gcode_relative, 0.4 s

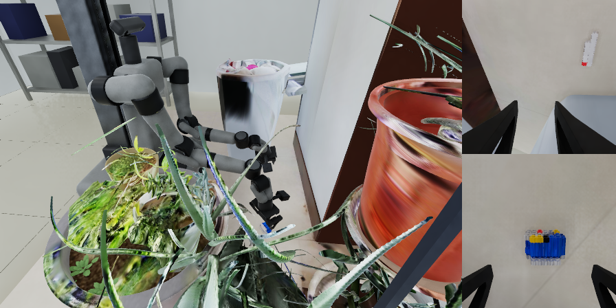R 513 -211 64, 9 8 -99, 58 -81 -1, 90. L 538 111 119, 31 32 -89, -94 0 -33, 35. Camera 430 -843 818, -8 82 -56, 100 10 0

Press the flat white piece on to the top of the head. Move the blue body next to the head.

T1 G91 G1 X0.0 Y0.0 Z0.0 A0.0 B0.0 C0.0 S89.4
T2 G91 G1 X-33.2 Y1.0 Z-44.8 A-5.4 B8.3 C4.6 S35.2
